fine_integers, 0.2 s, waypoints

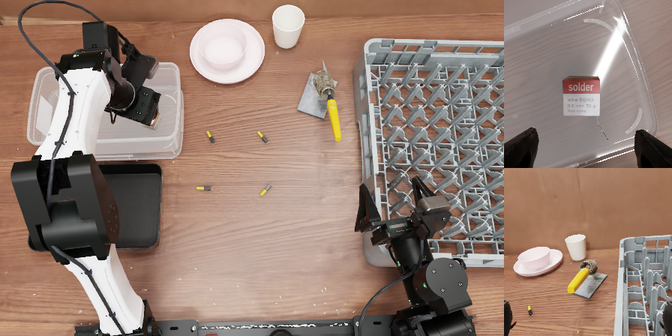R 242 -201 207, 99 16 -4, 15 -98 -14, 93. L 461 271 106, 24 -10 -97, -35 -94 1, 63. Camera 33 42 910, 34 0 -94, -2 -100 0
24240,-20140,20673,-21209,-140,-20229,9334,46079,27144,10588,30106,-5492,3934,6270

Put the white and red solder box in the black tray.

24240,-20140,20676,-21208,-140,-20230,9334,46682,27044,10648,30110,-5616,4020,6238
